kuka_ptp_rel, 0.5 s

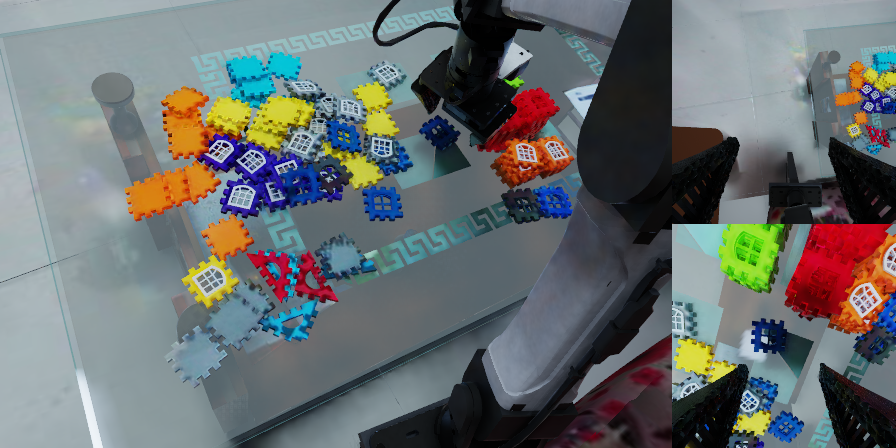R joints -18 112 80 -49 13 45, 364 -388 62, 8 -26 -96, -90 -43 4, 76. L joints 11 76 98 -83 5 11, 274 272 318, 49 1 -87, -1 -100 -2, 94. Camera 44 -6 543, 39 -30 -87, -34 -93 16

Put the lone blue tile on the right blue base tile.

R: PTP_REL {A1 -0.45, A2 4.53, A3 0.45, A4 4.07, A5 -0.12, A6 -0.89}
R: GRIP(77.0)
